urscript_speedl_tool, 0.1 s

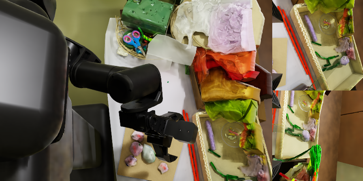R 168 682 -122, 77 61 18, 23 1 -97, 94. L 139 795 68, 57 81 -18, -30 0 -95, 94. Camera 922, 0 96 29, 100 0 0

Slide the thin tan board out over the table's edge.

speedl(in_tool([0.000, 0.000, 0.000, 0.00, 0.00, 0.00]), a=5) # right
rq_move(0) # right
speedl(in_tool([0.007, 0.044, 0.023, -0.01, -0.08, 0.02]), a=5) # left
rq_move(0) # left
